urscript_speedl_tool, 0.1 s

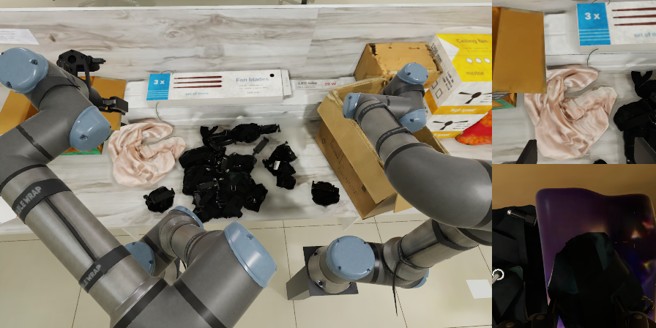R 460 858 653, -10 99 11, -25 -13 96, 53. L -376 604 511, -1 89 46, 100 -1 3, 88. Camera 1007, 1 87 50, 100 -2 0

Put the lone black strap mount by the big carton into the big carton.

speedl(in_tool([0.001, 0.013, -0.104, 0.00, 0.00, 0.00]), a=5) # right
rq_move(102) # right
speedl(in_tool([0.000, 0.000, 0.000, 0.00, 0.00, 0.00]), a=5) # left
rq_move(0) # left
